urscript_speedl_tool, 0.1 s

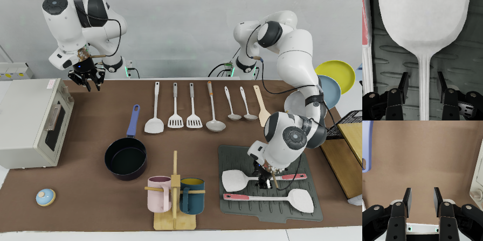R -344 649 618, 0 100 1, -99 0 -11, 34. L 338 862 314, 0 100 0, -6 0 100, 42. Camera 883, 2 82 58, 100 -2 0

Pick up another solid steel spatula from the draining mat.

speedl(in_tool([0.000, 0.000, 0.000, 0.00, 0.00, 0.00]), a=5) # right
rq_move(156) # right
speedl(in_tool([0.000, 0.000, 0.000, 0.00, 0.00, 0.00]), a=5) # left
rq_move(247) # left
